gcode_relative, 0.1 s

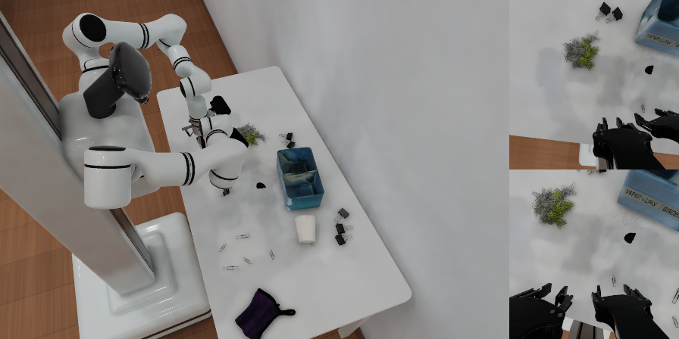R 243 -7 45, -2 5 -100, 32 -95 -5, 62. L 229 112 85, -1 0 -100, 12 -99 0, 28. Camera 129 -678 1088, 20 54 -82, 94 -34 0

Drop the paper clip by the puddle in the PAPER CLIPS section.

T1 G91 G1 X1.1 Y-10.8 Z3.5 A0.2 B0.1 C-1.6 S62.0
T2 G91 G1 X1.2 Y-11.7 Z-2.0 A-0.1 B0.1 C1.4 S26.5
